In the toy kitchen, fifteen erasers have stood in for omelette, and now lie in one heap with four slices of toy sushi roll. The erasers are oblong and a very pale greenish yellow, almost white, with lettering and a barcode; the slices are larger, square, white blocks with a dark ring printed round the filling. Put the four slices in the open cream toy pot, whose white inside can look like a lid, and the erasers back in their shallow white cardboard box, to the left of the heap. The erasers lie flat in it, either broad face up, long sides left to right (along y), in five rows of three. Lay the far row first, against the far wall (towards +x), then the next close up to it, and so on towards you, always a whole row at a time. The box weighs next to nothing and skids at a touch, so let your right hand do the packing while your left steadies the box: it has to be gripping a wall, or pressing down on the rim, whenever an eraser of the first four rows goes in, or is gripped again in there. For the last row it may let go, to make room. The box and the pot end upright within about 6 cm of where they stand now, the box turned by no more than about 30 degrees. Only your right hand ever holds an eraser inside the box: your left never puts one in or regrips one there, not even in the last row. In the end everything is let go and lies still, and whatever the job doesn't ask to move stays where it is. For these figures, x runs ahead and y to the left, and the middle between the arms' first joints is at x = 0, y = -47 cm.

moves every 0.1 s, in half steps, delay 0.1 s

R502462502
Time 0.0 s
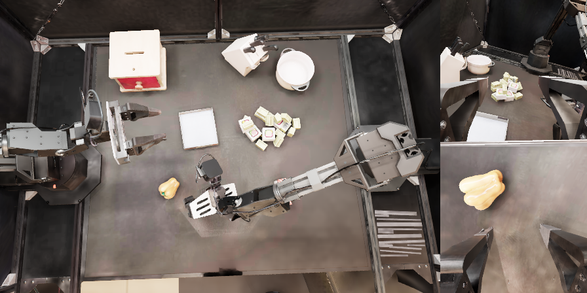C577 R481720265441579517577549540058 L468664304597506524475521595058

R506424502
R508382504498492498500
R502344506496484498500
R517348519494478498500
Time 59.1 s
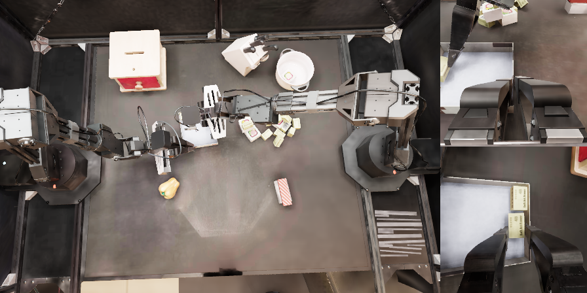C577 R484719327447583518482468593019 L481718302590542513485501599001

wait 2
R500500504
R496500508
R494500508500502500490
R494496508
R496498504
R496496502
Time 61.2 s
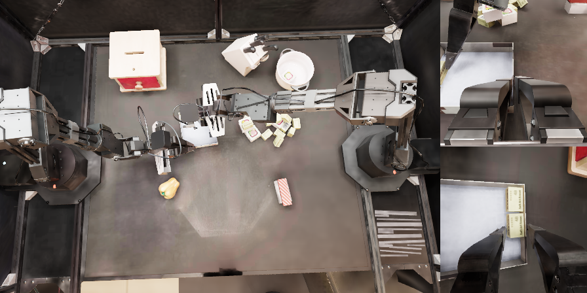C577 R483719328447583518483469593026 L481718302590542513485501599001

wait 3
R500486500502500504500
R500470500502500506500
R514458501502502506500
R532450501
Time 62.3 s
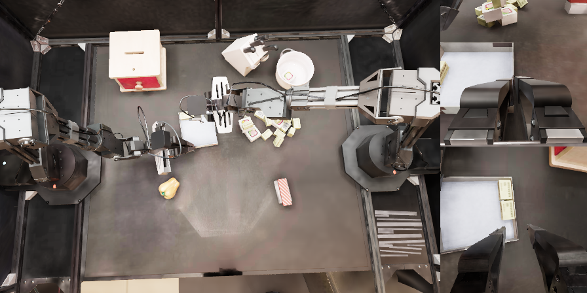C577 R491707329449583521492471595026 L481718302590542513485501599001

R564482499490522490500
R566496499488524491500
R578506497486528491500
R564504501490522494500
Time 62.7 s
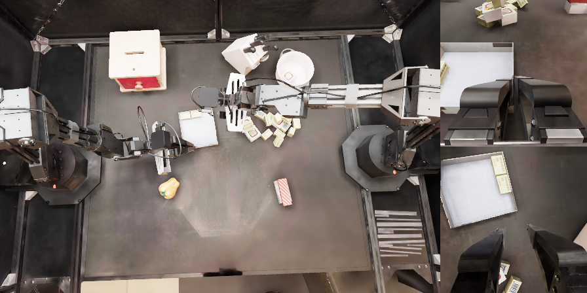C577 R502703328456587522507478597026 L481718302590542513485501599001

R566508501488524493500
R576510497486528493500
R564508499488522495500
R568510499488524495500
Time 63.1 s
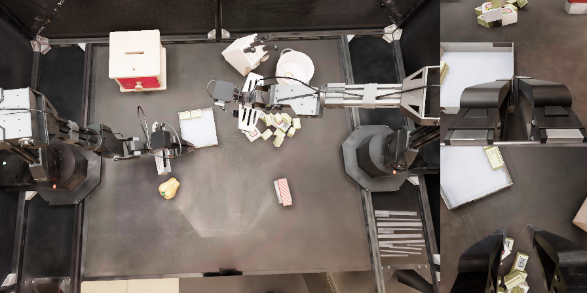C577 R512703328462590522521485597026 L481718302590542513485501599001

R578512497486528497500
R564510499488522497500
R562516499488522497500
R562522497488522497500
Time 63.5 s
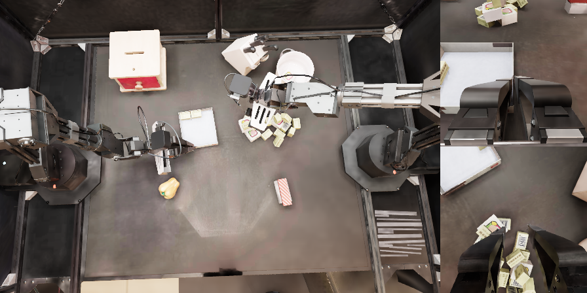C577 R523703328464591521534492594026 L481718302590542513485501599001

R562522497490522500500
R542518498492514498500
R530526497494512498500
R526534499494512498500
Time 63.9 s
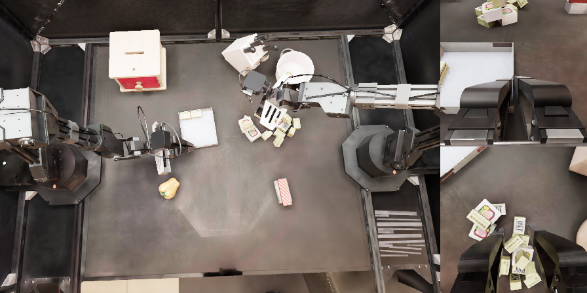C577 R530704328465592520544496590026 L481718302590542513485501599001

R524536499494512500500
R522532499494510498500
R520530499496508498500
R520530497496508498500
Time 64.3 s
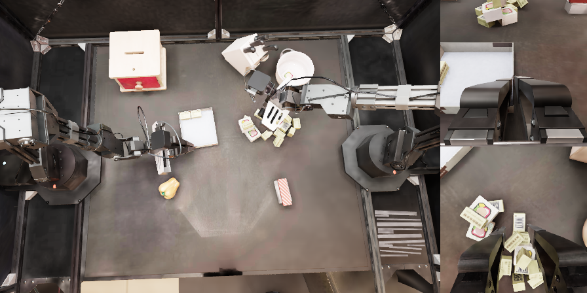C577 R532708328465592520550500587026 L481718302590542513485501599001

R522532499496508496500
R522532499496508496500
R520530499496506496500
R516524501496504494500
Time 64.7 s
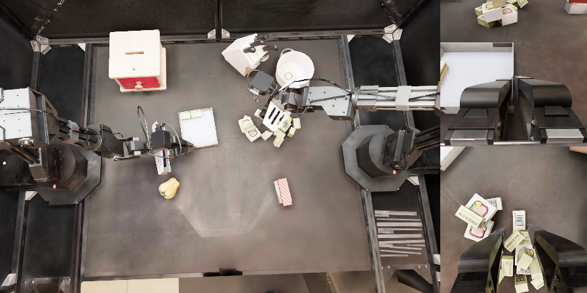C577 R533710327464591520553502584026 L481718302590542513485501599001

R516522499496502494500
R514522497498500494500
R512520499498500494500
R514520499498500492500
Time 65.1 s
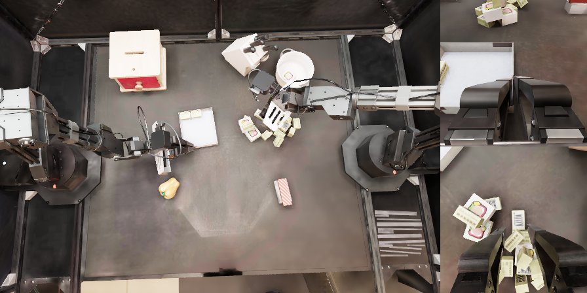C577 R534711328464591520554503584026 L481718302590542513485501599001

R510516498498500494500
R508512498
R504506500
hold
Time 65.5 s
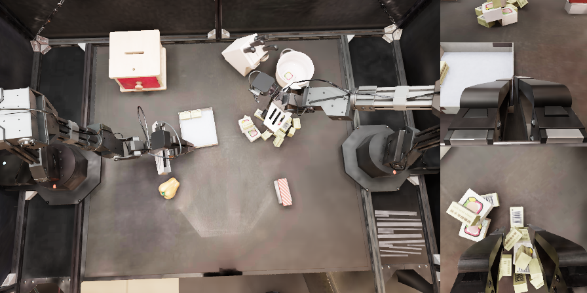C577 R535713327467592519555502584026 L481718302590542513485501599001

hold
hold
R490508508500500498506
R477514515500502498506
R475508515
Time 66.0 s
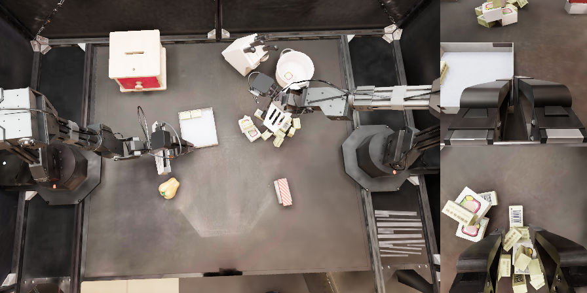C577 R535714328468593519555502584029 L481718302590542513485501599001

R481508511500502500500
R486510507498500498500
R488512505498500498500
R488506505
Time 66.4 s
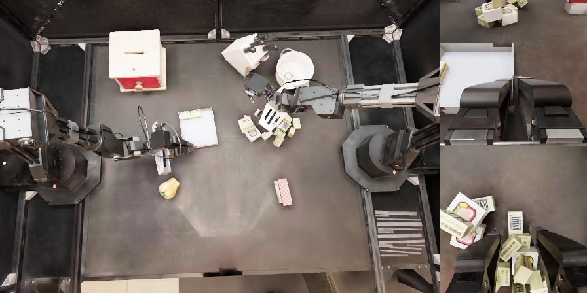C577 R534718329471594518555501584031 L481718302590542513485501599001

R488504503500502500500
R488506503500502498500
R486504503
R488504501
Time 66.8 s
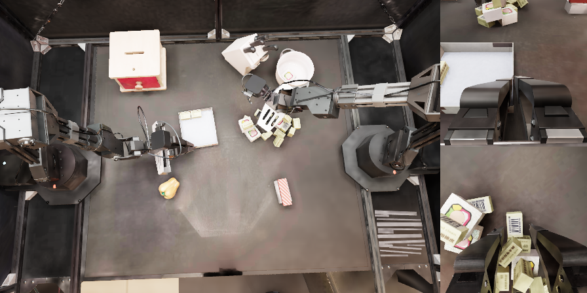C577 R534721329474595517555500583031 L481718302590542513485501599001

R488502501500500500500
R488500501
R488494501
R488492501
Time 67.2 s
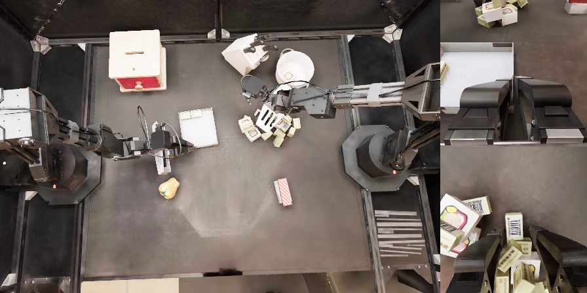C577 R534723329476596517556499583031 L481718302590542513485501599001

R488492501
R488492501
R488490501
R490490500
R494494500
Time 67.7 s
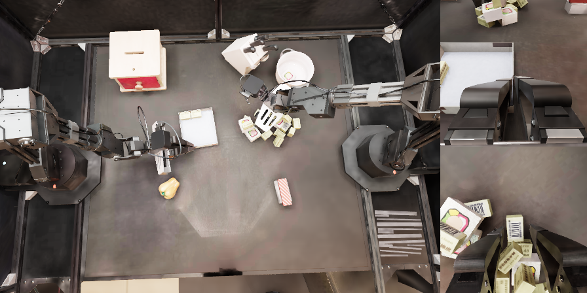C577 R534722330475595517556499583031 L481718302590542513485501599001

R496496500
R496496500
hold
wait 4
R500500498500500500478
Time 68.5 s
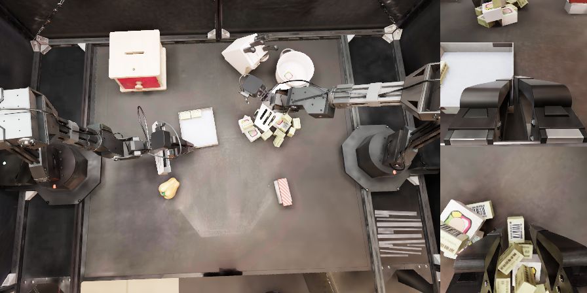C577 R533722330475595517556500583031 L481718302590542513485501599001

R500498500500500502478
R500498500500500502488
R502500500500500500492
R502500500500500500492
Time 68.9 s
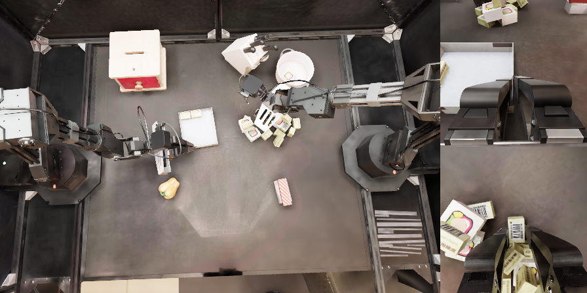C577 R533722330474595517556500583019 L481718302590542513485501599001

R502500500500500500492
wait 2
R502470500502500508490
R502440500505500516490
R502418500508488508490
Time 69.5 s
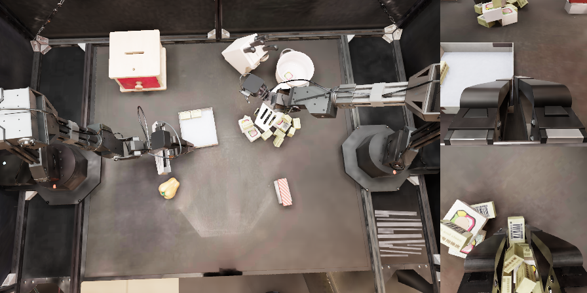C577 R532718330471594518555501583019 L481718302590542513485501599001

R504414500508476494490
R482424495511470488490
R456432492511468488490
R433462485512468491490
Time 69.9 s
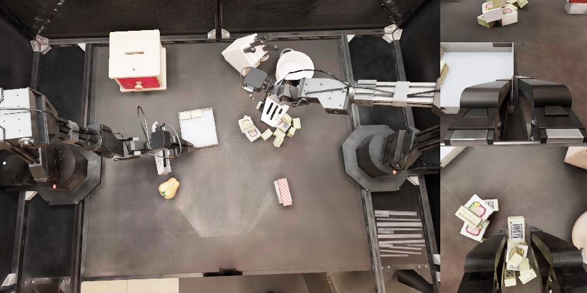C577 R531704330470593519543495590019 L481718302590542513485501599001

R421490484512468491490
R441508487510476492490
R438510489510476494490
R426508489512474495490
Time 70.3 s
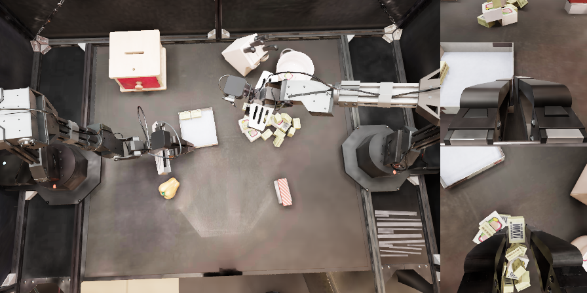C577 R520701327470593521525487596019 L481718302590542513485501599001

R440506489510478494490
R439512487510478496490
R429518487512474499490
R440514489510478498490
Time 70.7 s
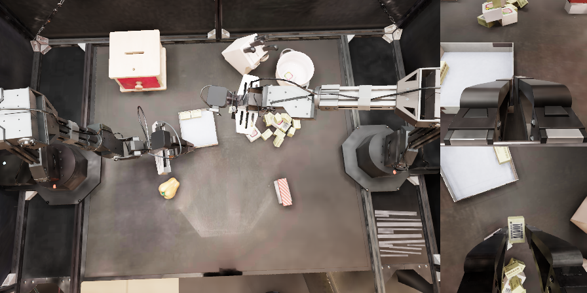C577 R510702326469592522511480597019 L481718302590542513485501599001

R444526492510478500490
R446534498512478501490
R448538498510478500490
R454528502508482502490
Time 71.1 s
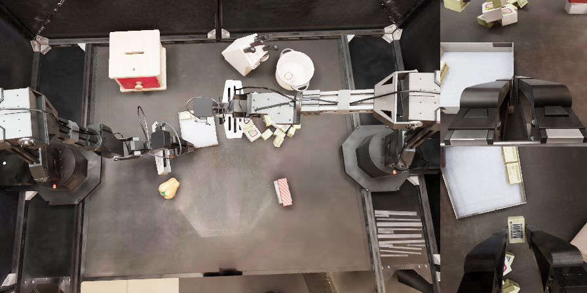C577 R501706325466591524497474596019 L481718302590542513485501599001

R462520508506488504490
R467518511504492502490
R473514513504494502490
R477512513
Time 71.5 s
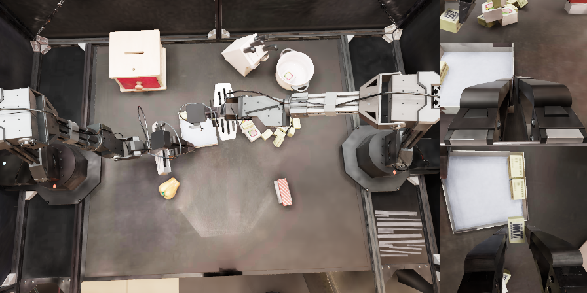C577 R495710325463590524489470595019 L481718302590542513485501599001

R479508515502496502490
R481508513
R483510515502498502490
R483510513
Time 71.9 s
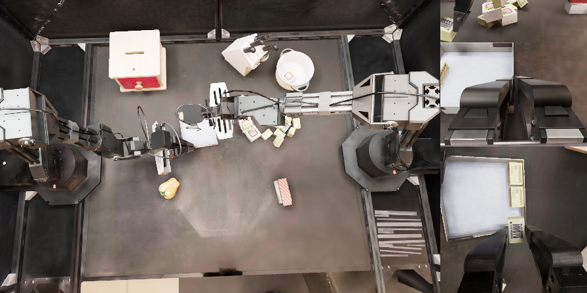C577 R492711326462589524486469594019 L481718302590542513485501599001

R487508511
R490504510
R494502508
R496502508
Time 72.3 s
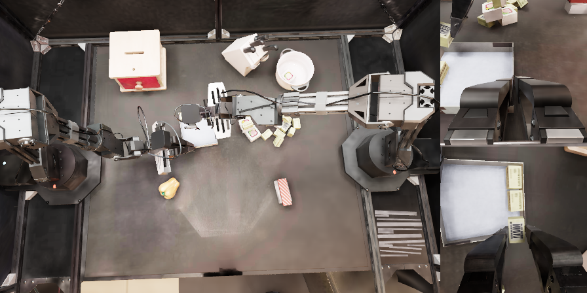C577 R491712327461589524485468594019 L481718302590542513485501599001

R496502508
R496502508
R496498506
hold
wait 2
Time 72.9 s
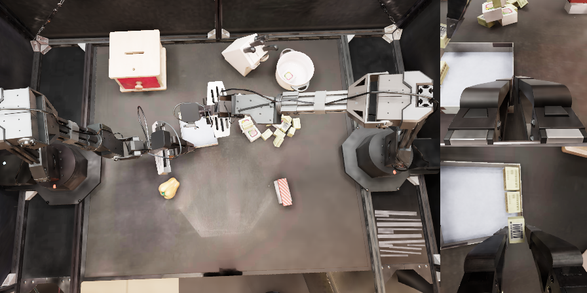C577 R490712328461589524486468594019 L481718302590542513485501599001

hold
R500508502500500498490
R498514506
R500518506500500496490
R498516504
R500518500500500496490
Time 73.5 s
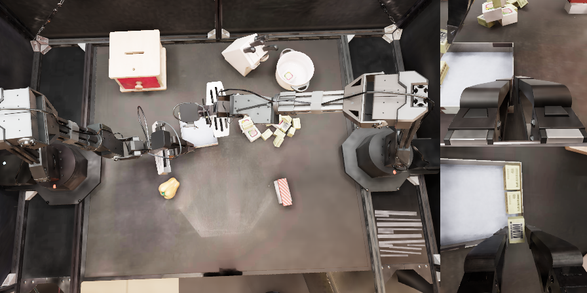C577 R490715328462589524485468594019 L481718302590542513485501599001

R500518500
R500518500498500496490
R498514498
R500512500
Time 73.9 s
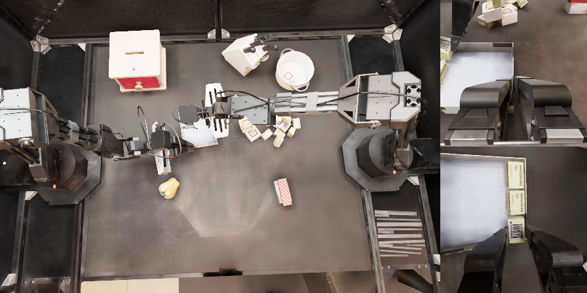C577 R490718328464590524484469594019 L481718302590542513485501599001

R500514500500500498490
R500510498
R500504498
hold
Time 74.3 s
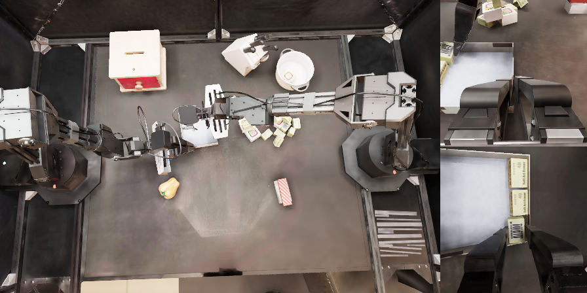C577 R490720329466591524484469594019 L481718302590542513485501599001

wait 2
R498500502
R498498510500502500490
R496498508
R500500506
R500500504
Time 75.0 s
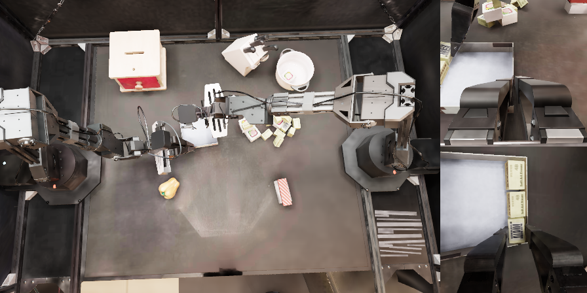C577 R490720329465591524484469594019 L481718302590542513485501599001

hold
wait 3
R502500502500500500514
R500500502500500500508
hold
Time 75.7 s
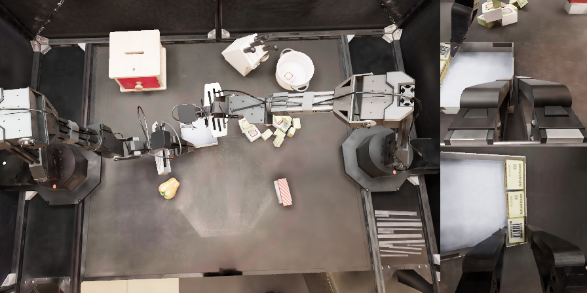C577 R490720330466591524485469594024 L481718302590542513485501599001

hold
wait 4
R500486498500500504500
R500472498
R514458501502502506500
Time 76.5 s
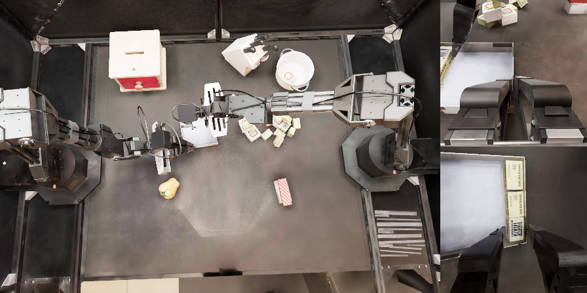C577 R490720330465591524485469594026 L481718302590542513485501599001

R528442505502502508500
R536444498498516504500
R537452490492530500500
R539462482490536498500
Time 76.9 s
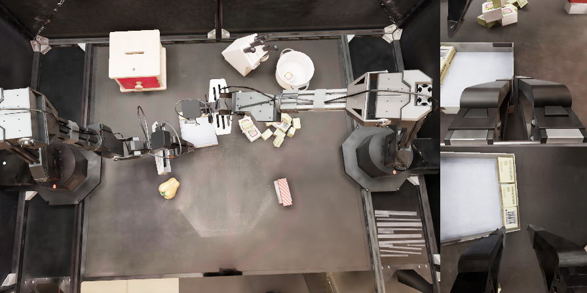C577 R493713330465590526492470595026 L481718302590542513485501599001

R535464478490536500500
R535468472490536502500
R535472472490536502500
R537478472492536504500
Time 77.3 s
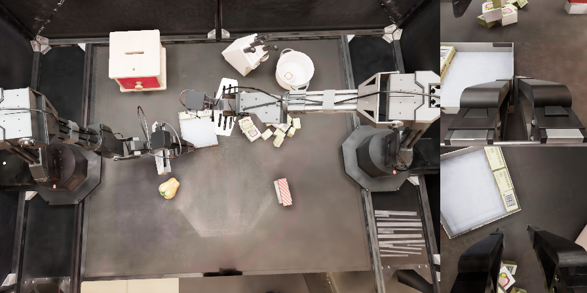C577 R499708328472592527516477596026 L481718302590542513485501599001

R539480470492536506500
R539484472494536510500
R541486472496536510500
R541492472497534512500
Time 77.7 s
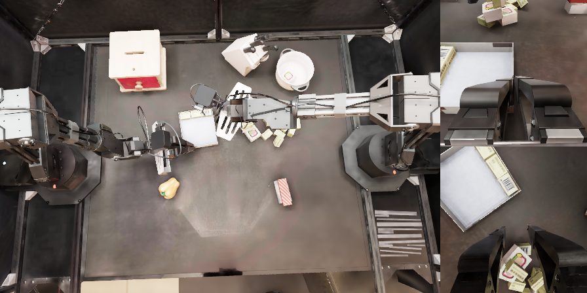C577 R505706324475592529541483590026 L481718302590542513485501599001

R541494472497534514500
R541494472499534516500
R539494472501534516500
R539496472503534516500
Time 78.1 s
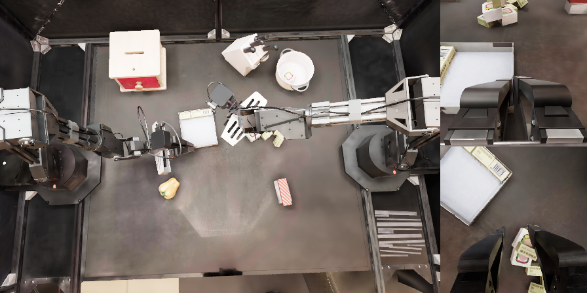C577 R511705320474591533563490577026 L481718302590542513485501599001

R541498474507534518500
R529498481506518510500
R527498483508514508500
R527498487508518510500
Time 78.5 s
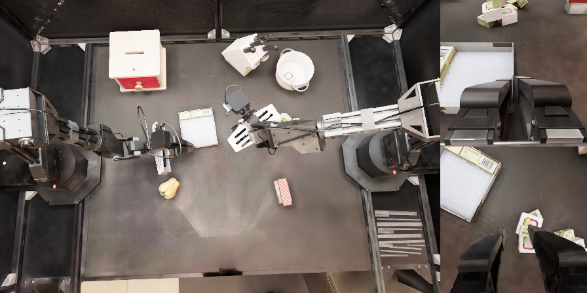C577 R516705316473587540578496562026 L481718302590542513485501599001

R529498485510520510500
R523500489508510504500
R518498493508508504500
R520498495508510504500
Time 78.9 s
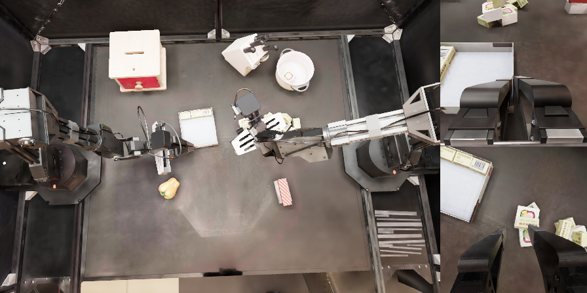C577 R519704314472584546585499553026 L481718302590542513485501599001

R522498491508512506500
R523498489510512506500
R522498491510512504500
R518498495508506502500
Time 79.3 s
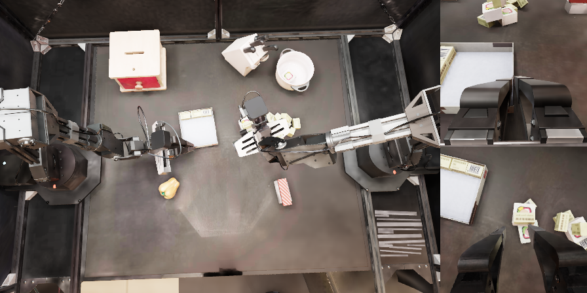C577 R521703312472581551590503544026 L481718302590542513485501599001

R514500499
R510502500
R510502500
R508500500
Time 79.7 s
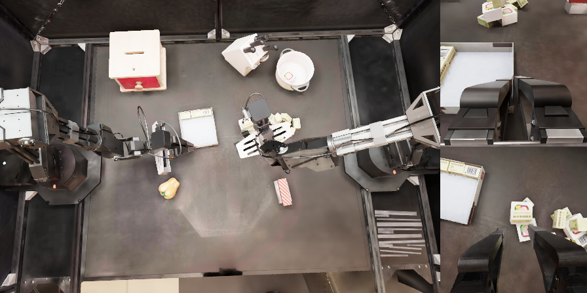C577 R522703312472580553591503542026 L481718302590542513485501599001

R508502500
R506502500
R504500498
hold
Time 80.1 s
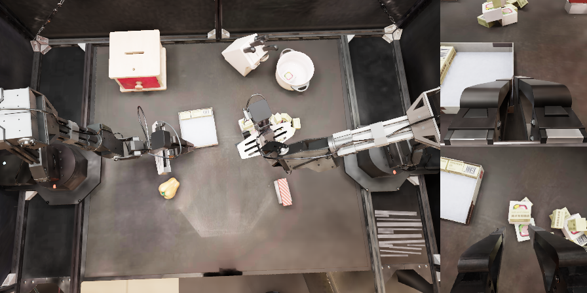C577 R523703312472580554590502543026 L481718302590542513485501599001

hold
hold
hold
R497506514500504498518
R495508526500508500518
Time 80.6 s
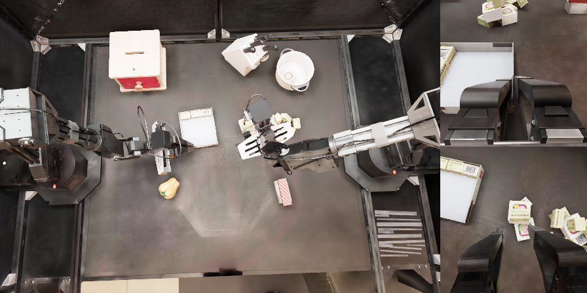C577 R523703312472579554590502543030 L481718302590542513485501599001

R490512536500512498510
R488512540500514498500
R489510528500510500500
R491510514
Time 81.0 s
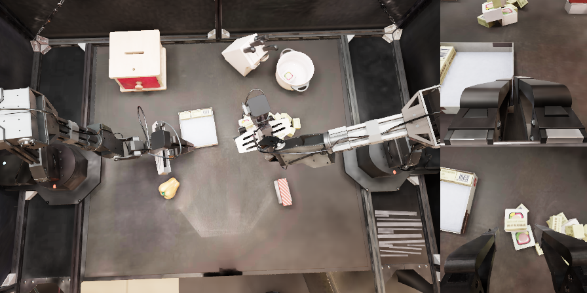C577 R523705316476579556592501538043 L481718302590542513485501599001

R492512508500502498500
R492512506
R492514506500502496500
R494516506
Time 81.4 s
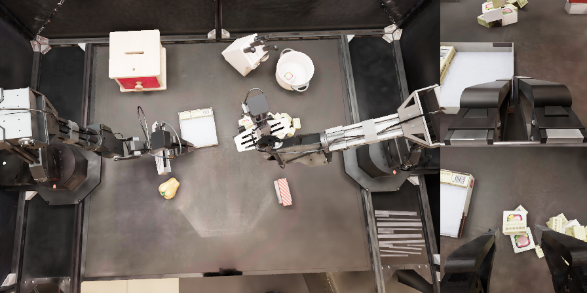C577 R523706317477580556593500537043 L481718302590542513485501599001

R494518506500502494500
R494520506
R494518506500500496500
R494520506500500494500
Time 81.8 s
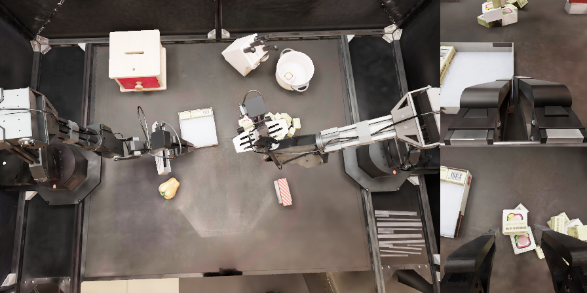C577 R523709317479580556593498537043 L481718302590542513485501599001

R494514506
R496508506
R494504506
R494504506
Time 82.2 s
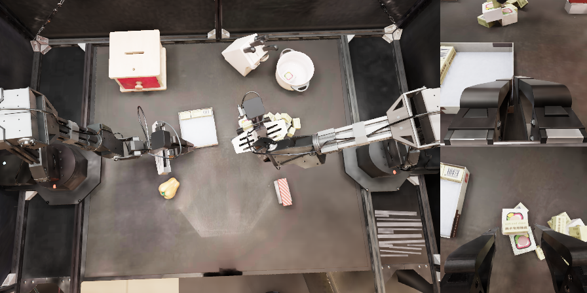C577 R523710317480580556593496538043 L481718302590542513485501599001

R494504506
R494502506
R496502506
R498500504
hold
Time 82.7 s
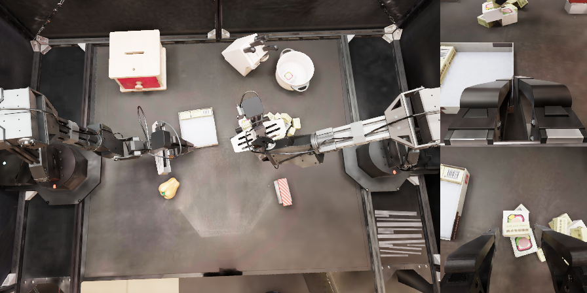C577 R522711318481580556593496537043 L481718302590542513485501599001

hold
hold
R498500500500500502477
R500500500500500500477
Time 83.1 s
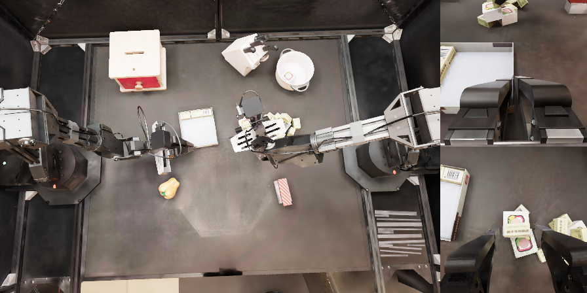C577 R522711318481580556593496537039 L481718302590542513485501599001

R500500500500500500487
R500500500500500500491
R500500500500500500491
R500500500500500500491
R500500500
hold
R500482500500500506490
R500464500498500510490
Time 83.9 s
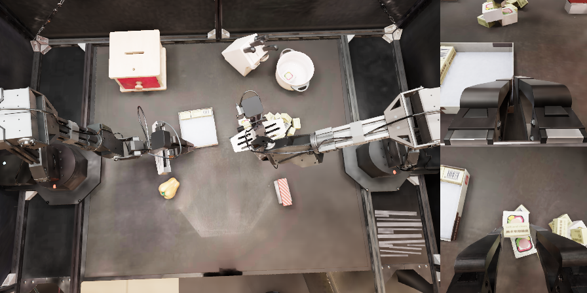C577 R522711318481580556593496537031 L481718302590542513485501599001

R493458512484500505490
R489462524470500497490
R480472537460502492490
R476476537458504492490
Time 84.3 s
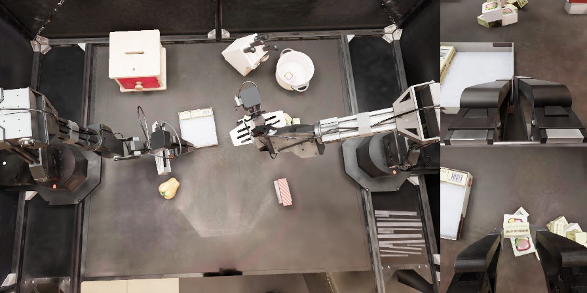C577 R521707320482587547592498539031 L481718302590542513485501599001

R475484533456502490490
R475496529456502488490
R475506529456502488490
R475510529456502488490
